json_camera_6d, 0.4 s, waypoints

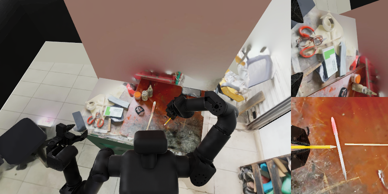R 199 162 1224, 7 46 88, 72 59 -36, 6. L -428 201 1066, 30 -34 89, 93 32 -19, 95. Camera 1165, -2 -53 -85
{"right": {"position": [0.199, 0.162, 1.224], "rotation": [0.688, -0.664, 0.293, 0.723, 0.588, -0.363], "gripper": 0.006}, "left": {"position": [-0.428, 0.201, 1.066], "rotation": [0.215, -0.886, -0.410, 0.929, 0.315, -0.195], "gripper": 0.095}}

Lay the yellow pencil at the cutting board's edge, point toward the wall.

{"right": {"position": [0.179, 0.263, 1.168], "rotation": [0.340, -0.810, 0.478, 0.940, 0.283, -0.190], "gripper": 0.000}, "left": {"position": [-0.428, 0.201, 1.066], "rotation": [0.215, -0.886, -0.410, 0.929, 0.315, -0.195], "gripper": 0.095}}
